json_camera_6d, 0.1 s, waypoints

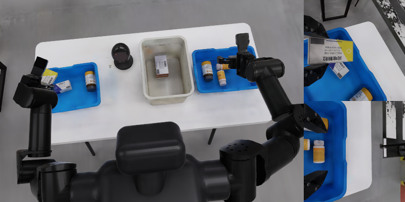R 376 -213 1332, -4 -29 96, 100 -9 1, 87. L -504 -79 1275, -11 -14 98, 92 37 16, 56. Camera 1296, -2 -35 -94
{"right": {"position": [0.376, -0.213, 1.332], "rotation": [-0.083, -0.952, -0.294, 0.996, -0.091, 0.014], "gripper": 0.087}, "left": {"position": [-0.504, -0.079, 1.275], "rotation": [0.387, -0.918, -0.087, 0.916, 0.371, 0.155], "gripper": 0.056}}

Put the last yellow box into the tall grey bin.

{"right": {"position": [0.376, -0.213, 1.332], "rotation": [-0.079, -0.952, -0.295, 0.996, -0.088, 0.017], "gripper": 0.088}, "left": {"position": [-0.504, -0.077, 1.274], "rotation": [0.387, -0.918, -0.082, 0.915, 0.372, 0.158], "gripper": 0.015}}
